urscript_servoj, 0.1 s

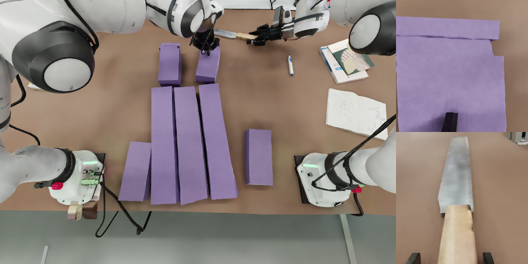R joints 10 61 -8 -79 90 121 -130, 746 -285 15, 24 84 -49, 96 -28 -1, 58. L joints -52 53 9 -75 -17 139 -24, 577 -39 74, 12 -24 -96, -18 -96 22, 0. Camera -29 15 695, 28 -1 -96, 1 -100 1
servoj([0.1829, 1.0640, -0.1369, -1.3781, 1.5656, 2.1113, -2.2687]) # right
rq_move(89) # right
servoj([-0.9047, 0.9259, 0.1628, -1.3068, -0.3023, 2.4344, -0.4196]) # left
rq_move(255) # left

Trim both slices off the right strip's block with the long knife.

servoj([0.1779, 1.0861, -0.1321, -1.3479, 1.5744, 2.1113, -2.2728]) # right
rq_move(99) # right
servoj([-0.8775, 0.9308, 0.1219, -1.3331, -0.3403, 2.4843, -0.3738]) # left
